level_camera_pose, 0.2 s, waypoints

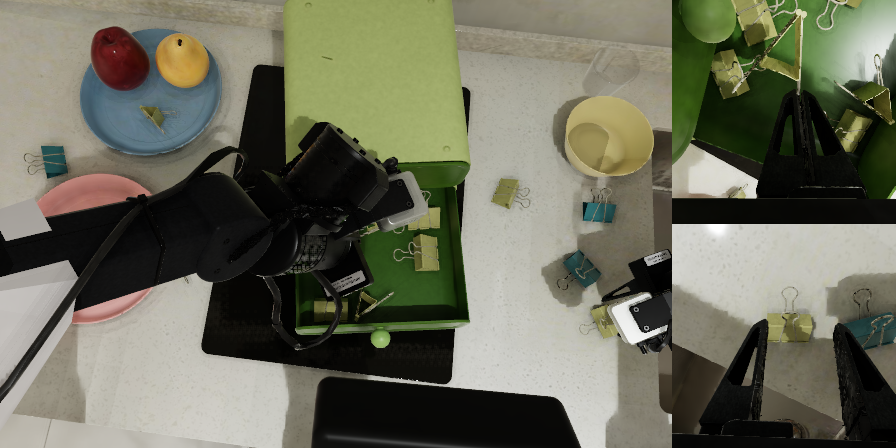R 345 689 89, -33 94 -11, -34 -1 94, 38. L 17 590 156, 35 90 24, 38 9 -92, 2. Camera 760, 0 96 28, 100 0 0
R586672272467594489466499594038 L504647289535590524538509408002

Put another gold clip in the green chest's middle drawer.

R587673272467594489467499594038 L506648289536590524538510408000
